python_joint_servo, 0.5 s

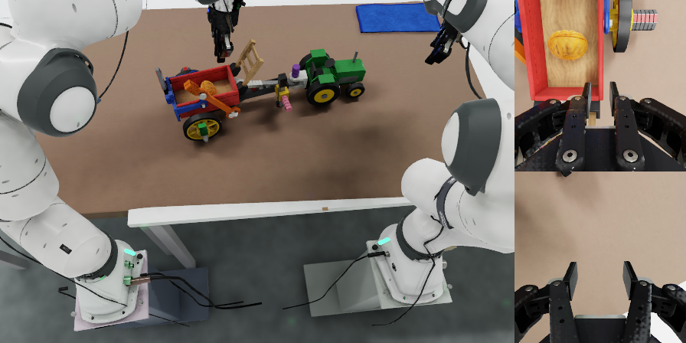R joints -40 -29 25 -142 21 125 -90, 446 -498 208, 19 3 -98, 88 -45 16, 54. L joints -43 14 -1 -97 7 103 -144, 490 78 184, -4 16 -99, 97 25 0, 24. Camera -235 17 914, 44 -3 -90, -6 -100 0
right.servo_j([-0.706, -0.509, 0.436, -2.486, 0.363, 2.186, -1.564])
right.gripper.move(0.054)
left.servo_j([-0.759, 0.236, -0.015, -1.685, 0.117, 1.803, -2.519])
left.gripper.move(0.024)

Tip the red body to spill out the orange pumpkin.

right.servo_j([-0.689, -0.474, 0.456, -2.513, 0.380, 2.226, -1.561])
